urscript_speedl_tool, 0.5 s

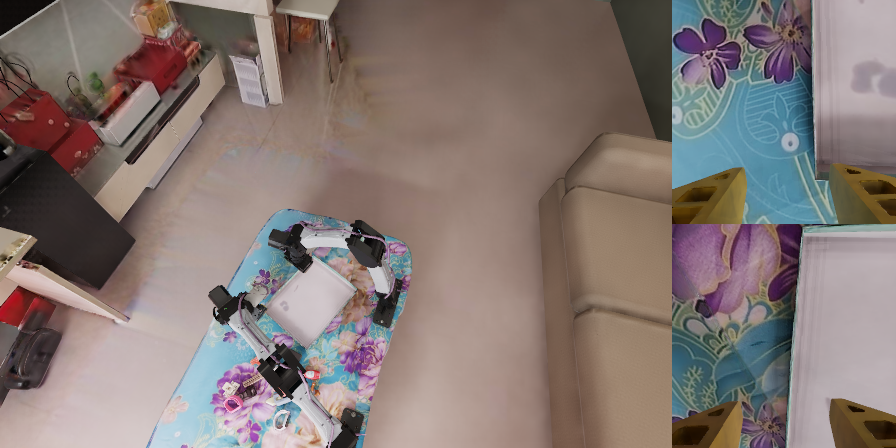R -145 1190 573, -7 99 9, 79 11 -60, 43. L -290 1198 416, 21 84 50, 80 15 -59, 43. Camera 1269, 0 84 54, 100 0 0

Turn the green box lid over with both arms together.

speedl(in_tool([-0.001, -0.001, -0.001, 0.00, 0.01, -0.01]), a=5) # right
rq_move(139) # right
speedl(in_tool([0.000, 0.000, -0.002, 0.00, 0.00, -0.01]), a=5) # left
rq_move(139) # left
